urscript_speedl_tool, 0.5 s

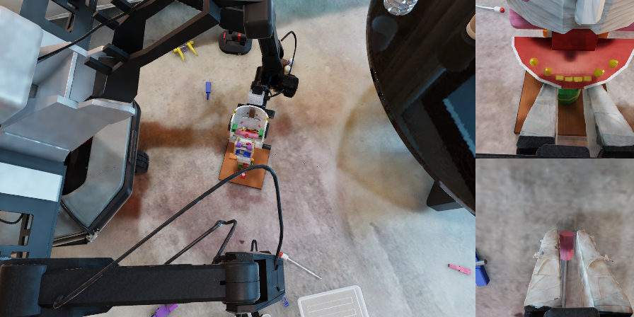R -1 958 -50, 10 96 -28, -94 0 -34, 12. L 36 872 381, -22 29 -93, -97 0 23, 24. Camera 987, 0 94 33, 100 0 0

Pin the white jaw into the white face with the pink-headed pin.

speedl(in_tool([-0.106, -0.236, -0.072, 0.62, -0.34, -0.35]), a=5) # right
rq_move(255) # right
speedl(in_tool([0.000, 0.000, 0.000, 0.00, 0.00, 0.00]), a=5) # left
rq_move(255) # left
